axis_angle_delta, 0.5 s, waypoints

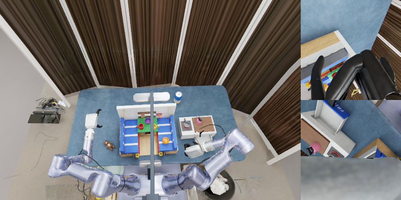R 225 -266 224, 49 -7 -87, -57 73 -38, 64, tips -22 83 134, -33 135 147, -31 77 88, -46 80 76, -61 81 63. L 446 352 225, 45 -56 -70, 85 2 52, 106, tips 27 66 137, 39 160 139, 32 81 73, 48 82 65, 64 82 55. Camera -92 9 1389, 51 -2 -86, -3 -100 0

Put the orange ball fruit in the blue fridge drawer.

right position: 3.6 7.3 -0.9; rotation: -0.43 0.48 0.76 13.7; gripper: 7.3; thumb: 0.0 0.0 0.0; index: 0.0 -0.1 0.0; middle: 0.0 0.0 0.0
